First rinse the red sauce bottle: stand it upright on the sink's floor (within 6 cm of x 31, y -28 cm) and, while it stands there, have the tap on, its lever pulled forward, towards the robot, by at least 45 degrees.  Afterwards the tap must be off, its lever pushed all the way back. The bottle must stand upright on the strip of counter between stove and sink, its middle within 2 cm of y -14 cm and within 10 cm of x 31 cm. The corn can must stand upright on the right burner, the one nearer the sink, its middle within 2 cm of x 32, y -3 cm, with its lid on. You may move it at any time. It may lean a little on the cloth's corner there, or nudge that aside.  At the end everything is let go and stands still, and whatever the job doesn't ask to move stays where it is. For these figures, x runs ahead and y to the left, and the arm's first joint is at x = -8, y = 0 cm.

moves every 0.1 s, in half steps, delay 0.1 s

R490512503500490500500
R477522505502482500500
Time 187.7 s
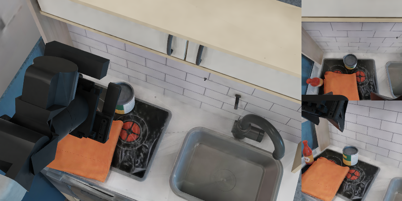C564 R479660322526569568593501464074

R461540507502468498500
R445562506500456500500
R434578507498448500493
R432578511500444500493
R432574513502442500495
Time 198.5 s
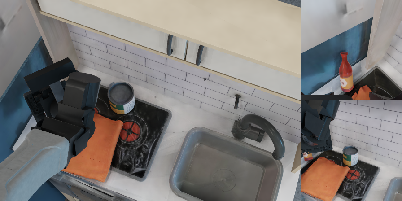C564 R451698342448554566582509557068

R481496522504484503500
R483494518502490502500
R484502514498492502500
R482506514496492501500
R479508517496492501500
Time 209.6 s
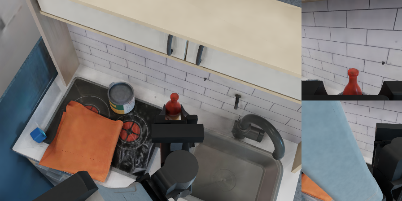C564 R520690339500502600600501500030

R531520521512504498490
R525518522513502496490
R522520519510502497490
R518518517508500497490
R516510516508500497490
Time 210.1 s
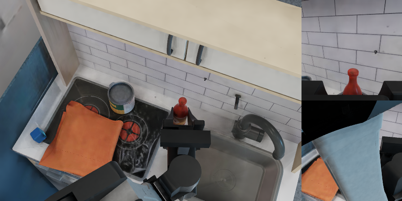C564 R523695340502499600600501498030

R514508516506500497490
R512512516506500499490
R512516516
R512522516
R510520516
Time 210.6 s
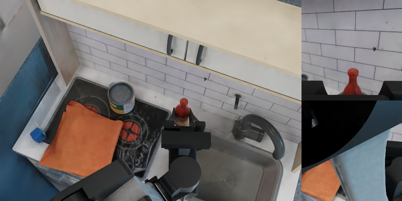C564 R524697341503498600600500497030

R508512515
R508506515
R508502515
R506504513
R506506513
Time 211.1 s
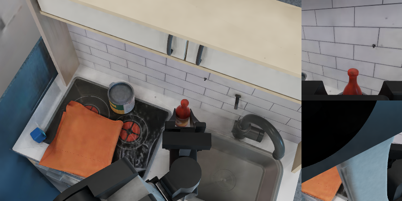C564 R525698342503497600600499497030

R503506510
R499504508
R499500504
hold
hold
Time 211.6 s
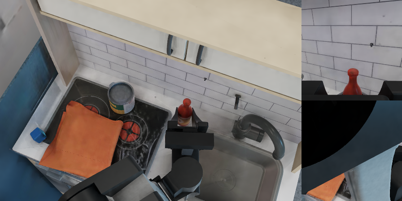C564 R526699343503496600600500497030

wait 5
R498508500
R498514500
R498518500
R500518500
R500514502
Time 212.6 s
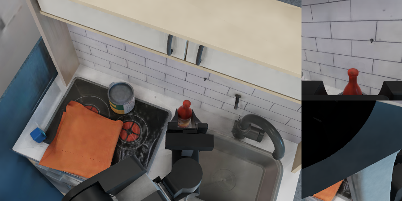C564 R525701342503497600600501497030

R500516502
R500518502
R500522502
R500524502
R500526500
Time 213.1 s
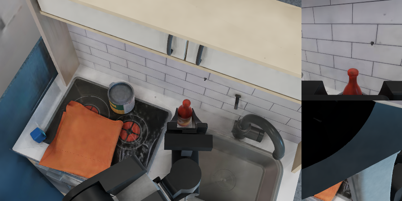C564 R526700343503495600600499497030

R500526500
R500526500
R500526500
R498526502
R500528500
R500528500
R500528500
R500528500
R498528502
R500528500
R500528500
R498528500
R498528502
R500528500
R500528500
R500528500
R498528500
R498528500
R500530500493500505490
R500534500491500507490
R500534500491500507490
R500534500491500507490
R500532500491500507490
R500530500491500505490
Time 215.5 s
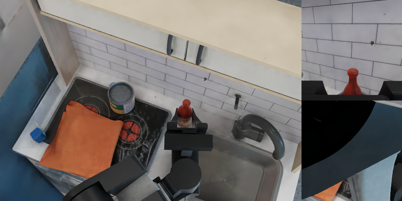C564 R526700342503495600600499497030

R500530500493500505490
R500528500493500505490
R500526500493500505490
R500526500494500503490
R500522500
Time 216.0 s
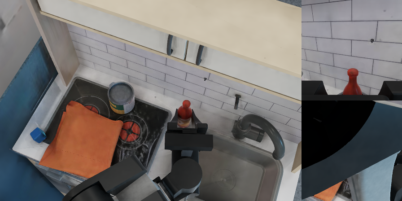C564 R526701342503497600600500497030

R500518500
R500518502
R500516502
R502514500
R502514500496500501490
R502512502
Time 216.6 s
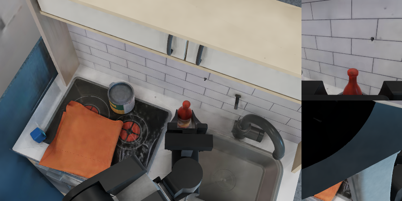C564 R526702342503498600600500497030

R502512502
R502510502496500501514
R502510502
R502510502
R502504502498500500488
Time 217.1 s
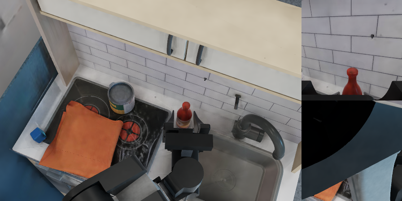C564 R526704342503500600600501497045

R502500502500500500489
hold
hold
hold
hold
R500500500
hold
R498498500
R498498498
R498496498
R496494497
R497492495
R495490495
R495490495
R493488495
R493486493
R491484493
R491484493
R489482490
R493486493
R496496497
R500500500
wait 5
R500500500500500500540
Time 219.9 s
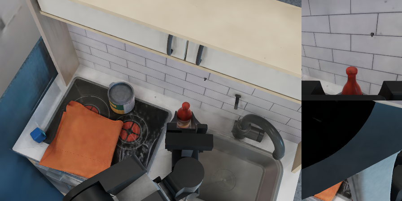C564 R526704342503500600600501497034

R500500500500500500540
R500500500500500500527
R500500500500500500505
hold
hold
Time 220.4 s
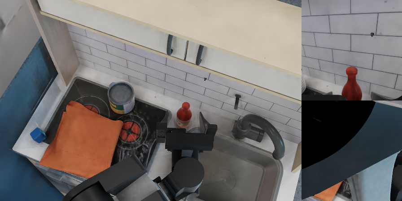C564 R526704342503500600600501497073

hold
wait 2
R499488490498502500500
R499478480496504501500
R497468465489510505500
R492454453485516504500
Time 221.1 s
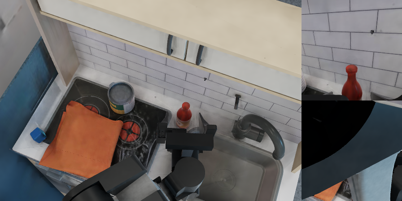C564 R525706342504503600600503496073

R486442442479524505500
R487436436473530502500
R486454440469534506500
R481478445466534509500
R475500450462536515500
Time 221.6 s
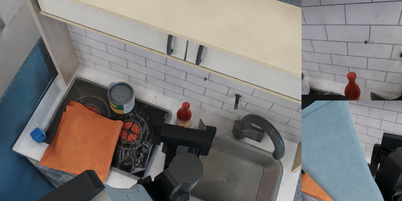C564 R525695335519517597598503480073

R466512455459536519500
R464510457457538518500
R466504455457540516500
R478498457468530510500
R487486462475530509500
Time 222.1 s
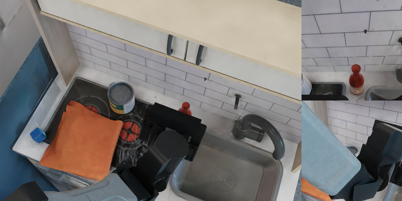C564 R519699332532543585592506462073

R491476464477530507500
R492468469481530503500
R483460475481528503500
R483460473481530505500
R488462472485528506500
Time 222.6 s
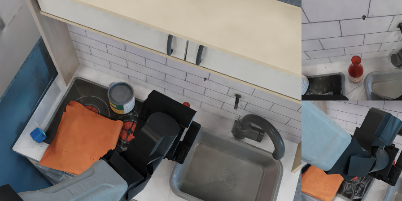C564 R518701330540558570586502449073

R490464472492522503500
R492466473498516500500
R493464477504512499500
R494458485508508497500
R495454489511506495500
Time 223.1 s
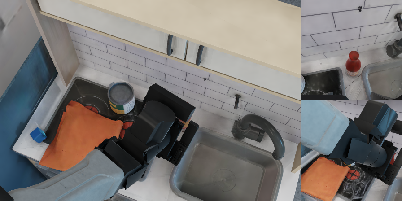C564 R517701327544565562582500443073

R495458491511504495500
R495472493506502497500
R493494491
R493510491
R493514491
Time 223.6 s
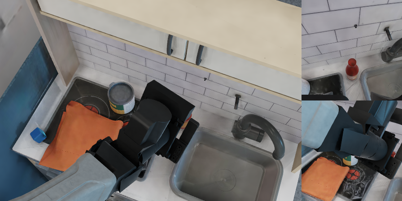C564 R517695327547560565581500441073

R497508495
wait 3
R509504511
R517508523
R531514539
R543520554
R541512552
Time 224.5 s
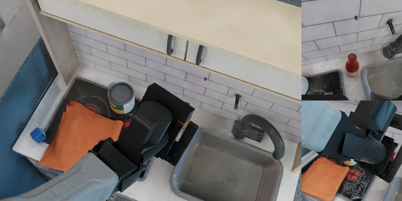C564 R518699328545564563581501441073

R539502552507500495500
R539496552507500493500
R541496556507500493500
R539496554507500493495
R534496549507500495495
